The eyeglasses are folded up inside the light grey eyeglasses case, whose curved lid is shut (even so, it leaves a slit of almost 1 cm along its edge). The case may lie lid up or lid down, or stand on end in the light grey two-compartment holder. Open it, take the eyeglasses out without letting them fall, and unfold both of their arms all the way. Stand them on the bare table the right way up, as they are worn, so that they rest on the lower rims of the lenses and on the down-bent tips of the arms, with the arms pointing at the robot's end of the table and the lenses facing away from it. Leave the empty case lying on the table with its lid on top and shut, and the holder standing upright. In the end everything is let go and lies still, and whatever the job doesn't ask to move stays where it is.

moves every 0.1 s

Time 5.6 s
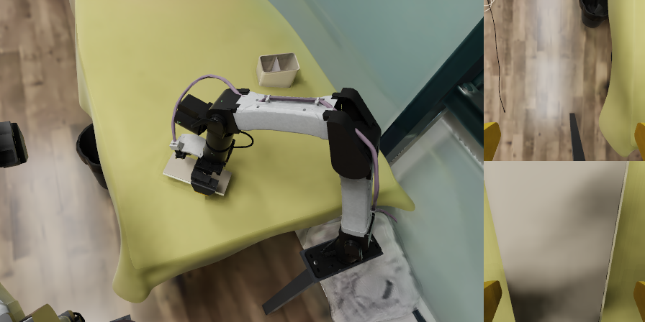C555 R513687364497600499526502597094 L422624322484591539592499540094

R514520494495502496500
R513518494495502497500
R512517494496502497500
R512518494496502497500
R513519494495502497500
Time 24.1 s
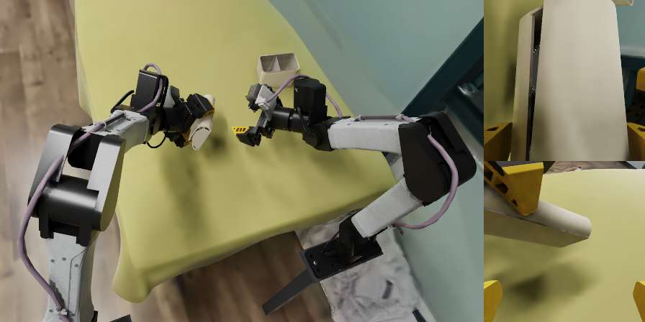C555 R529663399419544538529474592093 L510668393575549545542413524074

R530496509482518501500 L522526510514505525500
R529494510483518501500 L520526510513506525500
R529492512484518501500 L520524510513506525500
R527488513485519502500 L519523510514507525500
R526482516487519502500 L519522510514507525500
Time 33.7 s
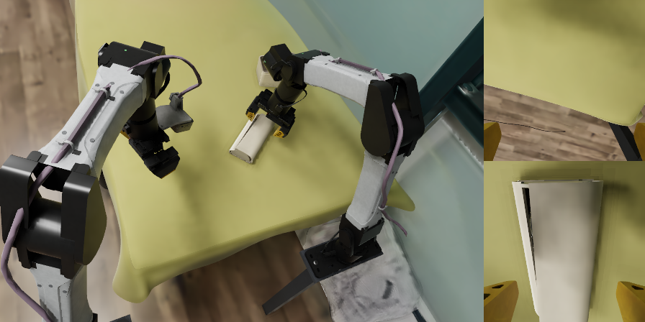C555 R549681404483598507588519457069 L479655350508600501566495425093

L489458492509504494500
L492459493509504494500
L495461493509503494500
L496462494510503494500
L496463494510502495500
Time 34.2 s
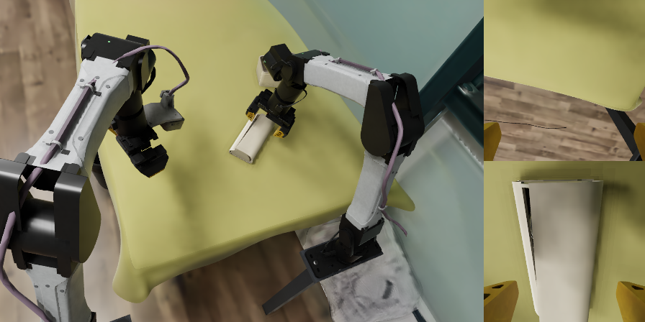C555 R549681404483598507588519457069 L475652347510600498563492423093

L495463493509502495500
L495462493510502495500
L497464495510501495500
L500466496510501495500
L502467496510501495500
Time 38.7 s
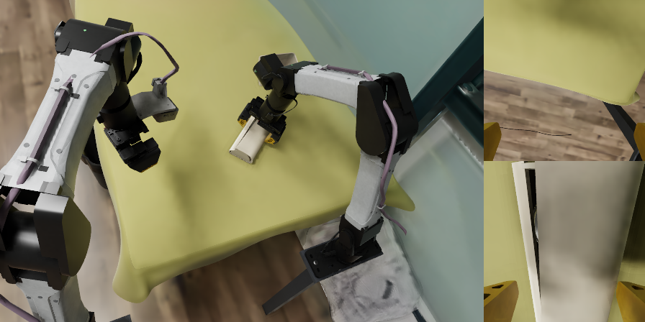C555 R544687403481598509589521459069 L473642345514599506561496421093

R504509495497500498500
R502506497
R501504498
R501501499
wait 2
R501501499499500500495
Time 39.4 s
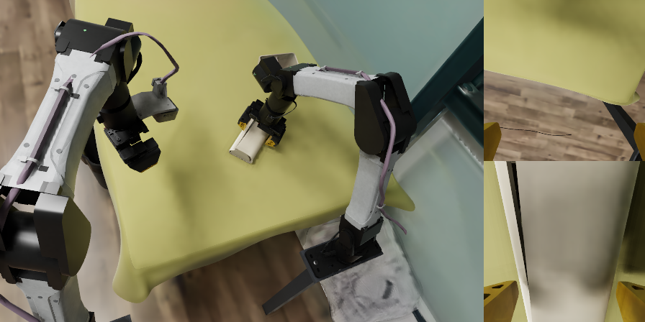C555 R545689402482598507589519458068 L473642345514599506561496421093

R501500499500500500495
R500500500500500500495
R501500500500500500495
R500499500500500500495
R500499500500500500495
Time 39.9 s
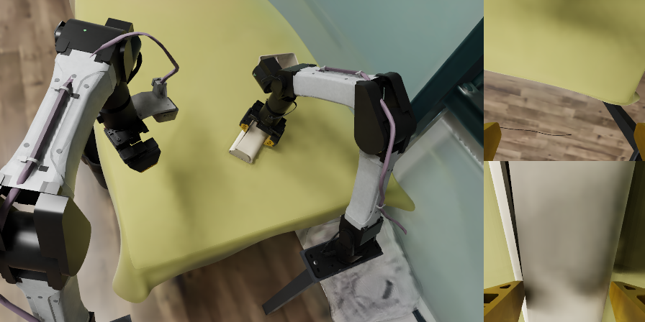C555 R545690401483598507589518458059 L473642345514599506561496421093

R500499501500500500495
R499499501500500501495
R499499501500500501495
R499499501500500501495
R499499501500500501495
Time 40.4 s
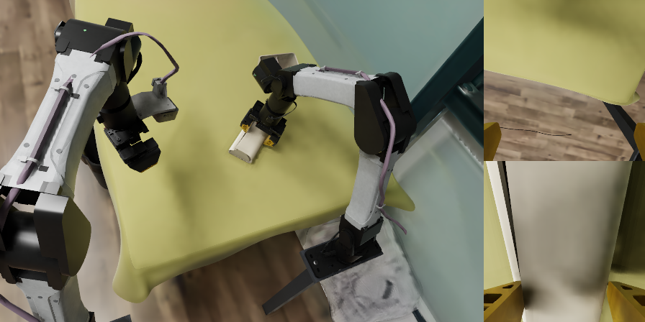C555 R545690401483598507589518458056 L473642345514599506561496421093

R499499501500500501508
hold
hold
hold
R501498501504501507500
R502496500508501515500
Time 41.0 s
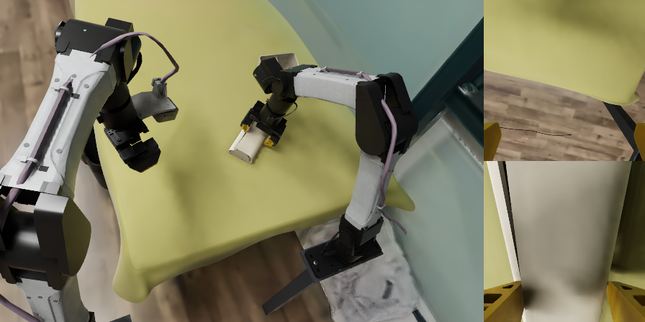C555 R545690401482598507589519458056 L473642345514599506561496421093

R502496497510500521500
R503496496510499522500
R504496494509498522500
R505497493509497522500
R505497493509497522500
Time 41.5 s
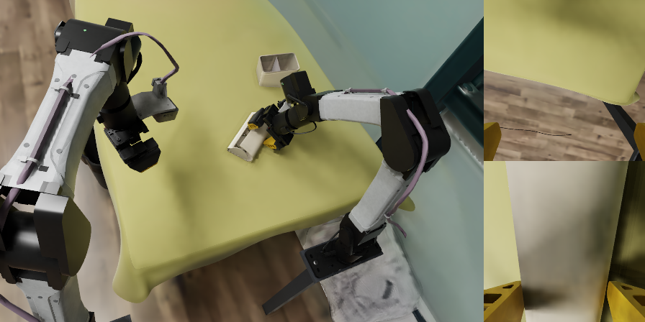C555 R546688402451583525575555463056 L473642345514599506561496421093

R506498491509497522500
R507497489506497517500
R508497487503497511500
R512496486497498498500
R515495486493498488500
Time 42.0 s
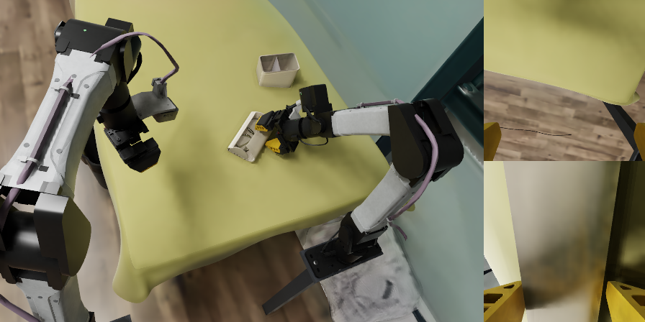C555 R548687401437571530564570468055 L473642345514599506561496421093

R516493489492498481500
R517492497495499478500
R515489503498498477500
R514488506499498476500
R513486509500498478500
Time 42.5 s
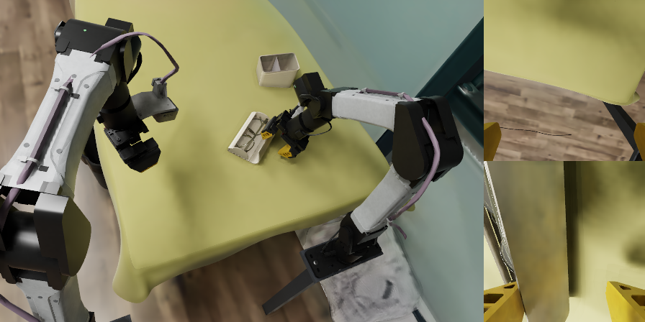C555 R556686393461591510581539457055 L473642345514599506561496421093

R513485509500498480500
R508480511502499485500
R502475513503499489500
R486478519502499489500
R473483524501499488500
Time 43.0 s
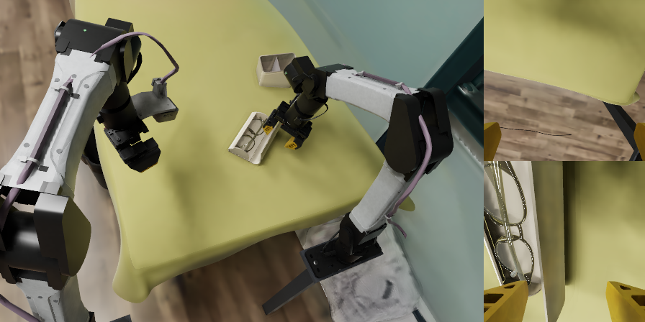C555 R558680393477597505587523457055 L473642345514599506561496421093

R467490525500500488500
R480493518502502492500
R485494518503503493500
R486494516502503493500
R482495517502501493500
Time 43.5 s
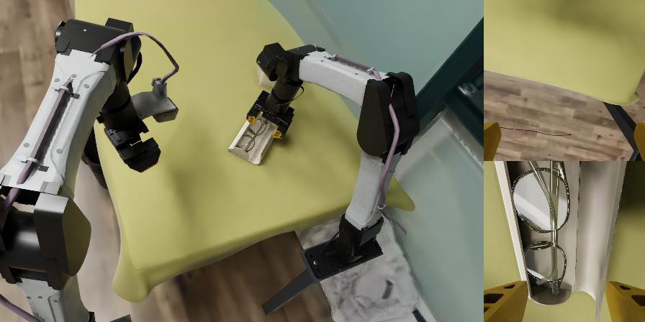C555 R547679400489599500590510458055 L473642345514599506561496421093

R483497514502501494500
R487496512502501494500
R489495511502501495500
R490495511503501496500
R490495510503501496500
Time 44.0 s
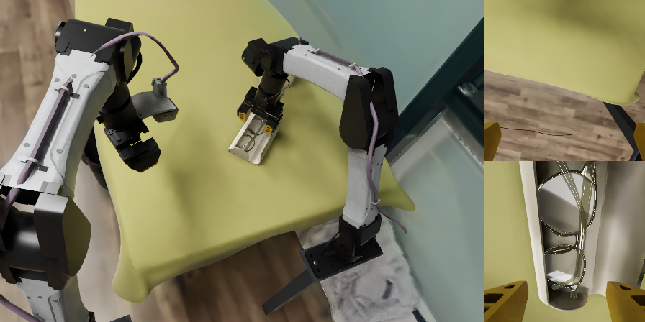C555 R542679402494600498590504458055 L473642345514599506561496421093

R491496509502501496500
R491496509502501496500
R493496508503500497500
R496496507504500498500
R497495505504500499500
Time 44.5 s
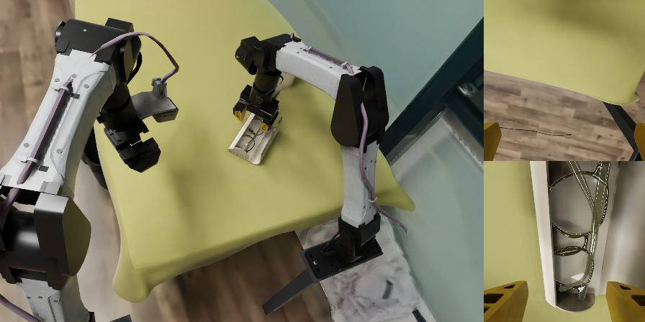C555 R540680404497600497590502457055 L473642345514599506561496421093

R498495505503500499500
R499495504503500498500
R498495504503500499500
R498496504
R499497502
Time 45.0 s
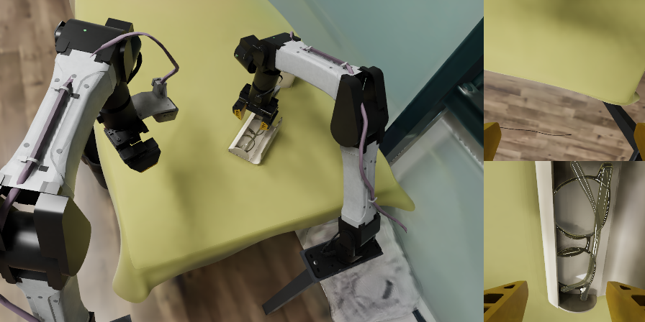C555 R540679405498600499590502457055 L473642345514599506561496421093

R500498502
hold
hold
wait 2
R499500499500491500490
R500500499500483500490
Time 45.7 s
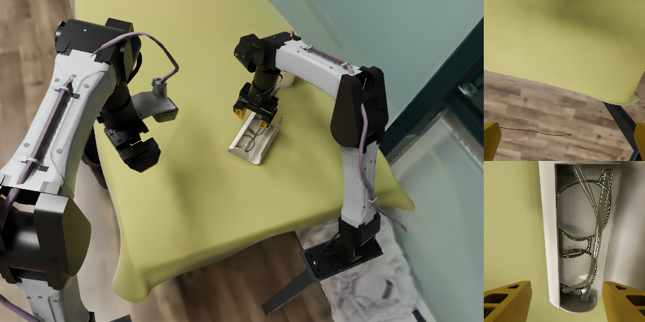C555 R539678405498600500591502460047 L473642345514599506561496421093

R500500500500466500468
R500500500500453500472
R500500500500443500488
R500500500500439500500
R500501500500437499500
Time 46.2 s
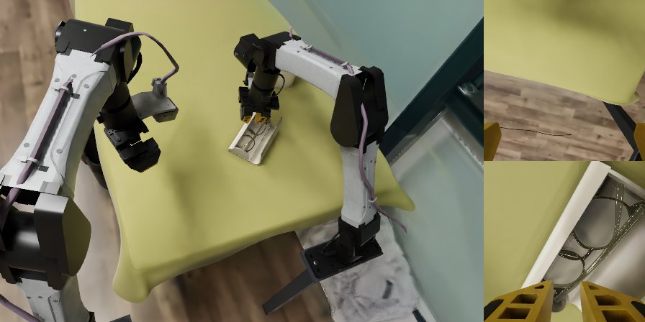C555 R539678405498600499600503507018 L473642345514599506561496421093

R500501499500436499500
R500501499500435500500
R500501499499435500500
R501501498499435499500
R500501499499435500500
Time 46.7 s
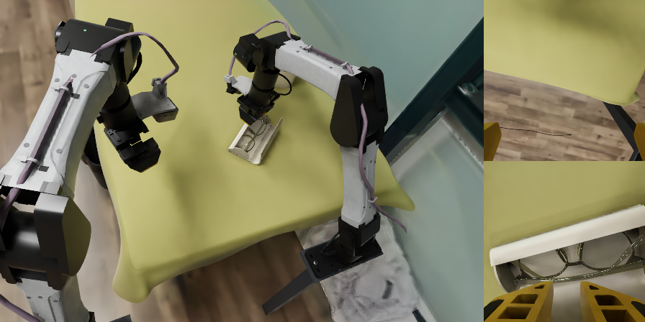C555 R540678405499600498567502574018 L473642345514599506561496421093

R499501499499435500500
R499501499499434500500
R499501499499434500500
R499502499499434500500
R499502498499435500500
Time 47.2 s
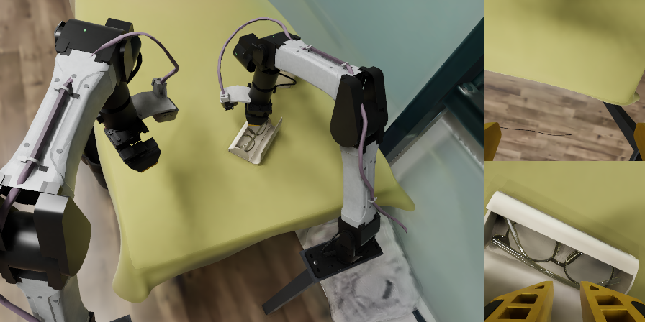C555 R540678406502600498488502599018 L473642345514599506561496421093

R499502498498435500500
R499502497498435500500
R498502497498434501500
R498502498498443501500
R499502497498452501500
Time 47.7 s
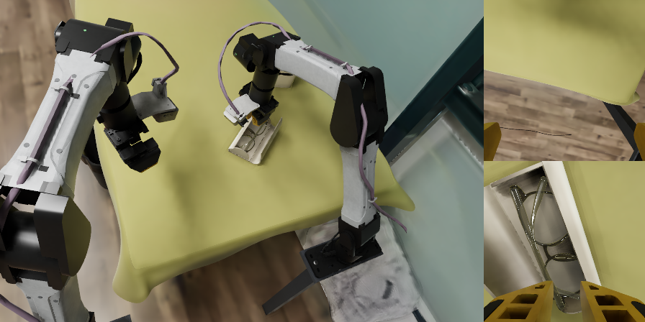C555 R540678406504600500425503566018 L473642345514599506561496421093

R504501496498468501500
R508501494498481501500
R511501492498490501500
R511501491498495500500
R510497492499497501500
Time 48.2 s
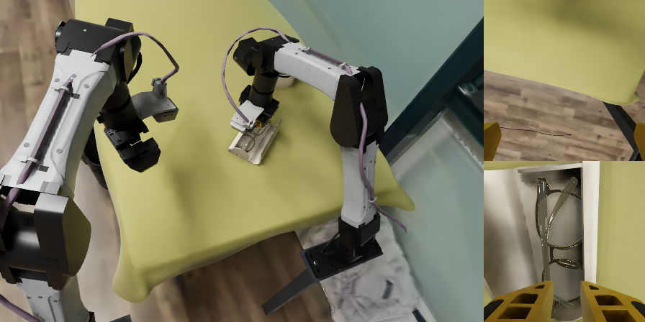C555 R541680405505600498413506549018 L473642345514599506561496421093

R511493493500498502500
R513492493500498502500
R514491493500499503500
R513491495
R511492496
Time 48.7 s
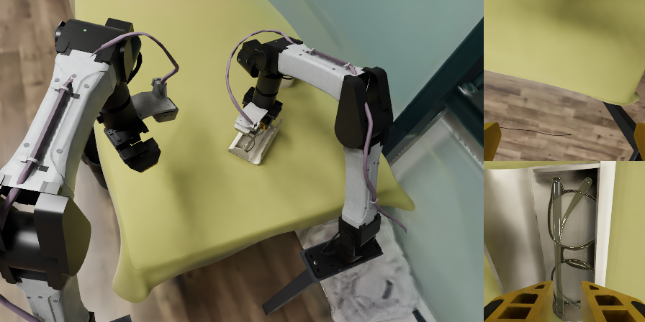C555 R543680403506600497412506547018 L473642345514599506561496421093

R508493496
R507493496
R507493496
R505493497
R501496497
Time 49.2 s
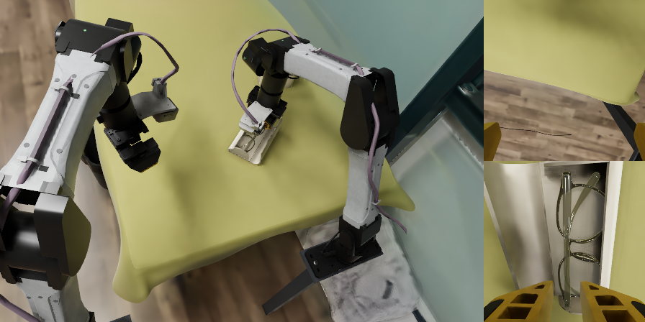C555 R545678403504600499412504547018 L473642345514599506561496421093

R499500497
R499502498
hold
hold
hold
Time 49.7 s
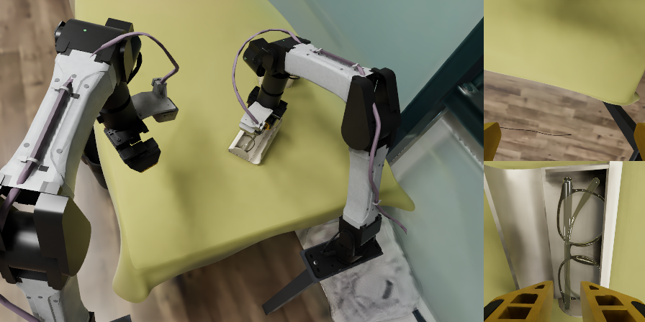C555 R545678402503600498412504547018 L473642345514599506561496421093

hold
R501508501
R501515501
R502516500
R502515499
R501515499
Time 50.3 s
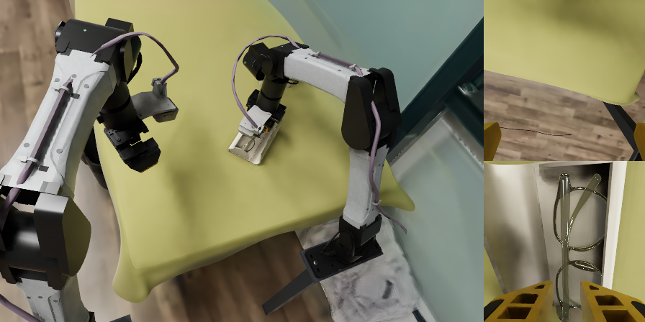C555 R545682403502600499412502547018 L473642345514599506561496421093

R501515499
R502515499
R502512499
R502513499
R501515499
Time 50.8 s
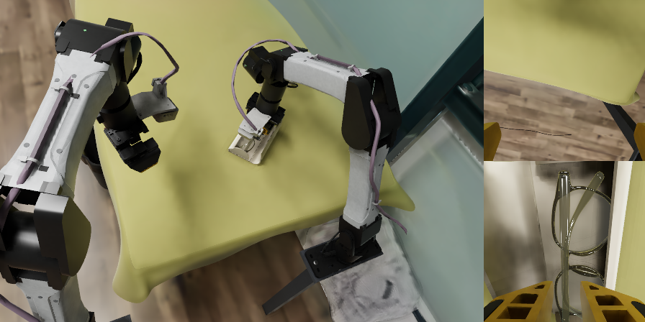C555 R545684403501600500412501547018 L473642345514599506561496421093

R501516498
R502515498498500498500
R501513498498500497500
R501511498498500497500
R501510498498500497500
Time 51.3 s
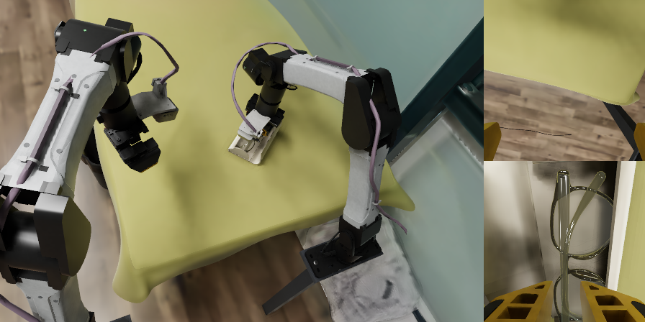C555 R545686403501600500412501547018 L473642345514599506561496421093

R501510498498500497500
R501510498498500497500
R501510498498500497500
R502509499
R502505500
R501502501
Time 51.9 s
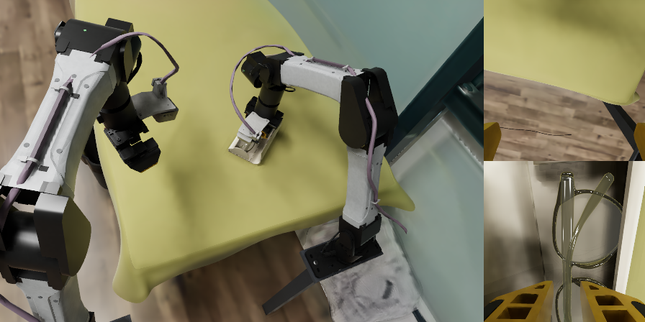C555 R546688403503600498412503547018 L473642345514599506561496421093

hold
hold
hold
R500499501500500501495
R499499501500500501495
